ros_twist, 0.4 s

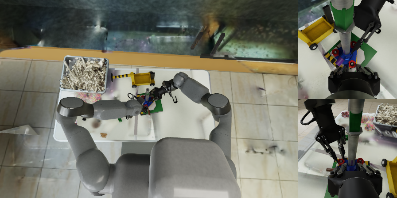R 489 58 115, -25 66 -71, 93 36 1, 33. L 441 72 94, 34 -24 -91, -55 -83 1, 24. Camera 70 47 1388, 32 0 -95, 5 -100 1

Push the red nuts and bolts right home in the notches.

right_twist: {linear: {x: 0.000, y: 0.000, z: 0.000}, angular: {x: 0.00, y: 0.00, z: 0.00}}
right_gripper: {position: 0.000}
left_twist: {linear: {x: 0.002, y: -0.001, z: -0.001}, angular: {x: -0.03, y: -0.06, z: -0.37}}
left_gripper: {position: 0.000}
